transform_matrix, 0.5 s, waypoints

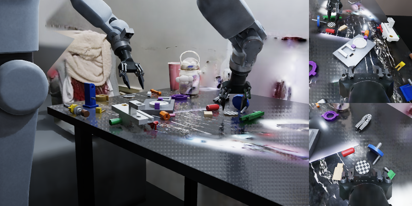R 669 -272 25, 32 39 -86, 78 -63 0, 60. L 507 80 72, -13 -66 -74, -99 9 9, 61. Camera -278 -1018 304, 61 76 -22, 78 -62 0
right matrix: 0.545 0.776 0.319 0.669 0.670 -0.631 0.391 -0.272 0.505 0.001 -0.863 0.025; gripper: 0.060
left matrix: -0.004 -0.992 -0.129 0.507 -0.743 0.089 -0.663 0.080 0.669 0.094 -0.737 0.072; gripper: 0.061

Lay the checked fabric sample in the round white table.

right matrix: 0.544 0.776 0.319 0.673 0.669 -0.630 0.394 -0.266 0.507 -0.001 -0.862 0.014
left matrix: -0.003 -0.992 -0.129 0.507 -0.743 0.089 -0.663 0.081 0.669 0.094 -0.737 0.072; gripper: 0.060
